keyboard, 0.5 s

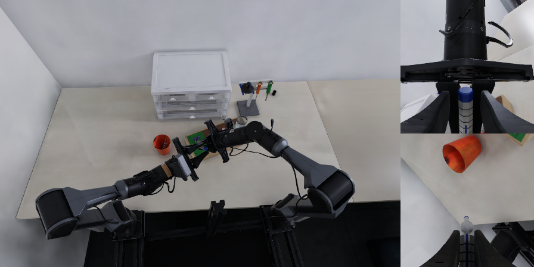R 12 748 381, -78 62 11, 43 64 -64, 12. L 16 709 344, 83 0 56, 42 65 -63, 29. Camera 990, 1 87 50, 100 -1 0

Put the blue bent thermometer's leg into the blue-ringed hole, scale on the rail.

R> d23 f2 w21 i8 q7 l9 x6 L> a41 f9 w12 k9 q6 z5
